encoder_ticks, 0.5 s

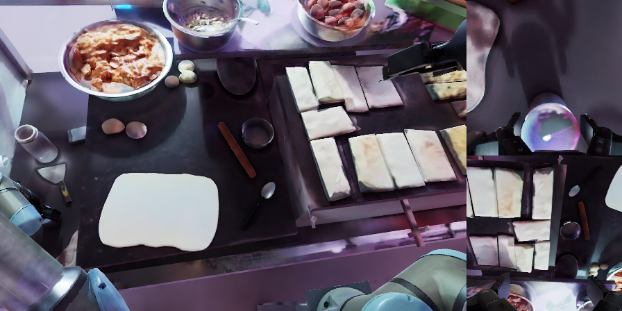R joints -70 -54 -113 -77 81 17, 376 -362 713, 45 1 -89, -2 100 0, 88. L joints -49 -146 -126 1 90 61, 427 495 52, 0 0 -100, 34 94 1, 72. Camera 89 2 1056, 43 -14 -89, -15 -99 8
1248,1435,762,1168,2972,2242,88,1486,385,620,2063,3069,2743,72

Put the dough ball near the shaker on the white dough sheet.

1248,1435,762,1168,2972,2242,88,1486,443,599,2025,3069,2743,88
